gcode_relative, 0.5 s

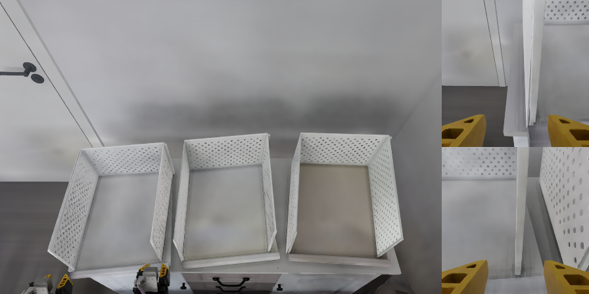R 272 248 101, 98 3 -22, 3 -100 0, 42. L 233 565 104, 97 5 -25, 4 -100 -2, 46. Camera 18 -5 1155, 58 3 -82, 2 -100 -3

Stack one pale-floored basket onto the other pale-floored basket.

T1 G91 G1 X0.5 Y0.1 Z0.2 A0.0 B0.0 C0.0 S42.6
T2 G91 G1 X-0.1 Y-0.3 Z0.1 A-0.1 B0.0 C0.1 S46.1
